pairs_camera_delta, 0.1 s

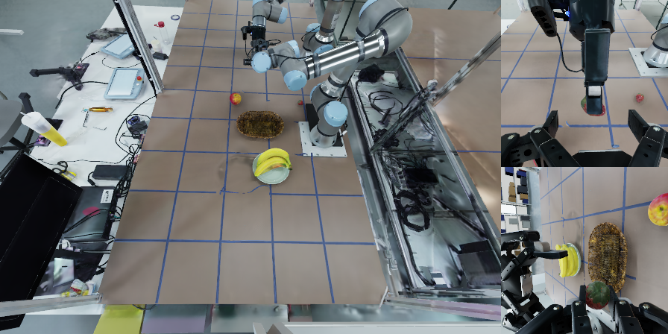R 40 -570 1172, -3 99 13, -5 -13 99, 28. L 38 -553 1135, -2 -45 90, 100 2 3, 87. Camera 1030, 4 -48 -88

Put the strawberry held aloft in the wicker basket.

R: position x=-2 y=+1 z=-6 rotation rx=-1.0 ry=+0.7 rz=-0.2 grip=-28 | L: rotation rx=+0.0 ry=+0.1 rz=-0.1 grip=+1
